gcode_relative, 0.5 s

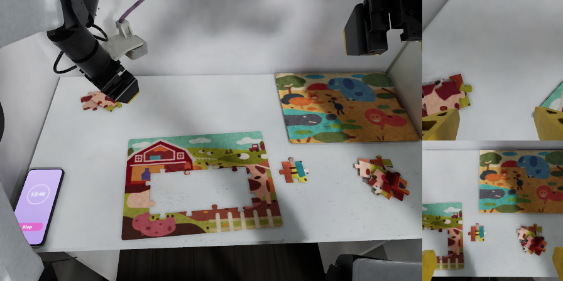R 277 -270 321, 49 0 -87, 2 -100 1, 94. L 428 158 97, 22 -24 -95, -72 -69 1, 61. Camera -37 -8 571, 56 -4 -83, -5 -100 2

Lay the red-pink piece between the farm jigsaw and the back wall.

T2 G91 G1 X24.9 Y47.9 Z-7.2 A0.0 B-0.1 C5.2 S61.7
